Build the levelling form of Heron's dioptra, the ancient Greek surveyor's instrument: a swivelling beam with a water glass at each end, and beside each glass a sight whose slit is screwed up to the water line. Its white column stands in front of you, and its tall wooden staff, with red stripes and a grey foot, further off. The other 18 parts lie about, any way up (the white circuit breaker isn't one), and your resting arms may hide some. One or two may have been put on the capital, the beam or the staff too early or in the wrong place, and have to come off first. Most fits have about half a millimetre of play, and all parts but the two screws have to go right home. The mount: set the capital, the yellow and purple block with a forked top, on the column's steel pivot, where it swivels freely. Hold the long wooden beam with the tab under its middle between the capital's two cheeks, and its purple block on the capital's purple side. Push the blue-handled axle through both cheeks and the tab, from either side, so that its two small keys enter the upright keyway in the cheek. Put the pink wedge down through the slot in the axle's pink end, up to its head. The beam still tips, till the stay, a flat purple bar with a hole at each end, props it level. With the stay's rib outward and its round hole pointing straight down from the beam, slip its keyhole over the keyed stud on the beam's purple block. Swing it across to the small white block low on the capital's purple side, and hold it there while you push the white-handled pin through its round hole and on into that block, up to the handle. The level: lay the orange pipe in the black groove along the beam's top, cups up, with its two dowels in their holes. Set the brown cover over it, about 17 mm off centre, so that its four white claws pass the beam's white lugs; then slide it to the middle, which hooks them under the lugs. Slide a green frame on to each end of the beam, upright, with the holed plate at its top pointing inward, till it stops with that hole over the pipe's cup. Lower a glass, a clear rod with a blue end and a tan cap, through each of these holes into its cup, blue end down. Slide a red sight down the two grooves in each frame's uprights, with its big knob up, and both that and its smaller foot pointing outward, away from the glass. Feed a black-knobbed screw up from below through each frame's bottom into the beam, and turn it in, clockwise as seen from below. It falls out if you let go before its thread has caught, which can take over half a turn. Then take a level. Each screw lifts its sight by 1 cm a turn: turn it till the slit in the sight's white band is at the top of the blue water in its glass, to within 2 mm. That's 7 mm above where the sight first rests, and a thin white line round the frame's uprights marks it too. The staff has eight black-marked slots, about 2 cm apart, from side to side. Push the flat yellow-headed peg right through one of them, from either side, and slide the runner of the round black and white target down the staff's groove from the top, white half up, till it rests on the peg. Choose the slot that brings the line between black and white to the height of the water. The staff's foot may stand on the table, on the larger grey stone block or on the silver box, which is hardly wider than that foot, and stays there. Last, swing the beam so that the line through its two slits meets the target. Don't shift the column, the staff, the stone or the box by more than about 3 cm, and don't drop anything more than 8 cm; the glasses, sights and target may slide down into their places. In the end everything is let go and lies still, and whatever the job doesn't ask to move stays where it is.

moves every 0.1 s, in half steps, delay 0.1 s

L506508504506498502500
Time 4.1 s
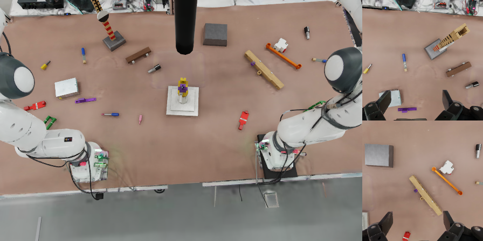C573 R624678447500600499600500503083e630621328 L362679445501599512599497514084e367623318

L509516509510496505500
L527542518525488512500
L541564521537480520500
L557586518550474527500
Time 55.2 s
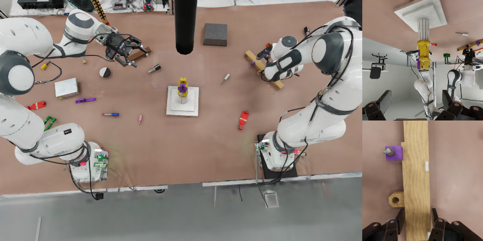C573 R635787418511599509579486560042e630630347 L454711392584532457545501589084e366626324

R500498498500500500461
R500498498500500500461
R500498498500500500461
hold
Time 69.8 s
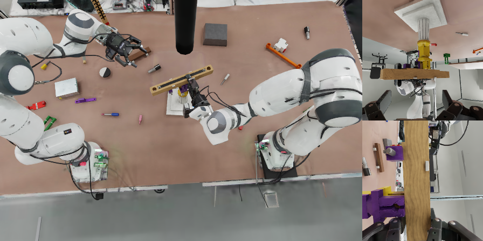C573 R507721375459500591501400500039e604623313 L454711392584532457546501589084e366626324

R504494500
R498496498
R494496496
R494496496
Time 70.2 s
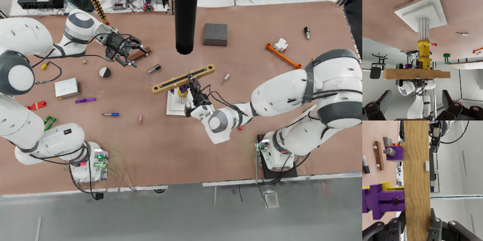C573 R508720376459500591500400500039e605623312 L454711392584532457546501589084e366626324

R494496496
R494496496
R494496496
R494496498
R494498498
R496500498
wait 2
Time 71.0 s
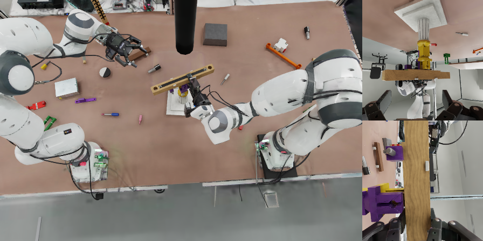C573 R508720375459499591501400500038e605623312 L454711392584532457546501589084e366626324

hold
hold
L499510492504504502473
L495520484506508504473
L488548461515518509473
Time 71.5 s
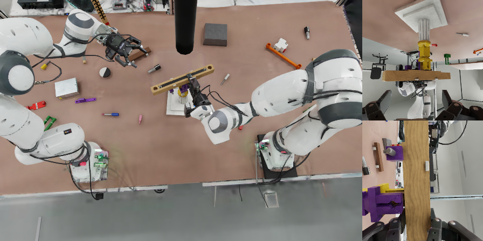C573 R508720375459499591501400500038e605623312 L453712391583533455547501588067e366626324

L484572441521526515489
L473602418529536520500
L466622406537544524500
L452628399541550525500
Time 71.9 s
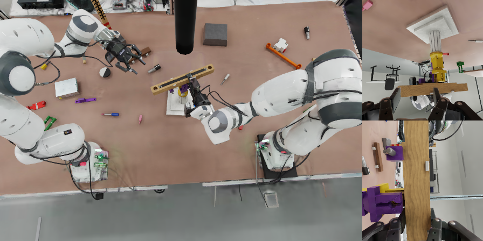C573 R508719375459499591501400499038e605623312 L449722383573544447560497580056e367626324

L444626398542554525500
L430614401545560523500
L422604405547564521500
L413590414545568517500
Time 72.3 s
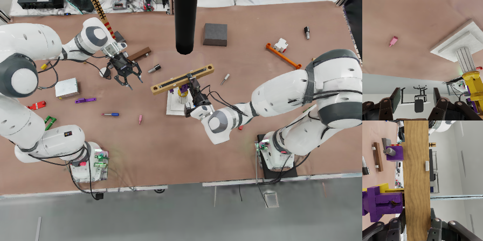C573 R508719375459499591501400499038e605623312 L441741369549562438582492557056e370626324

L409582420545572515500
L406572428541574513500
L406564434539576513500
L410554442535578510500
